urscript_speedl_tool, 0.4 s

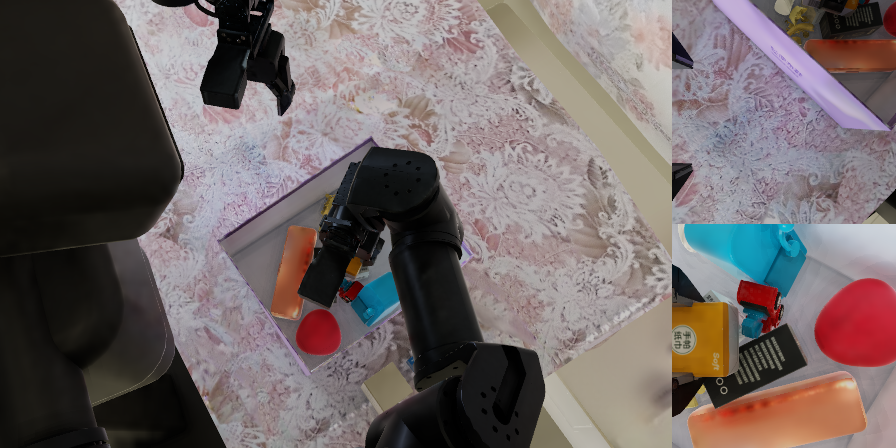R 23 897 277, -1 100 1, -90 -1 43, 45. L -118 774 470, -4 98 -17, -98 0 21, 70. Camera 955, 0 94 34, 100 0 0

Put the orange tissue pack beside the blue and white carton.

speedl(in_tool([0.005, -0.007, -0.104, 0.01, 0.03, 0.12]), a=5) # right
rq_move(255) # right
speedl(in_tool([0.000, 0.000, 0.000, 0.00, 0.00, 0.00]), a=5) # left
rq_move(87) # left
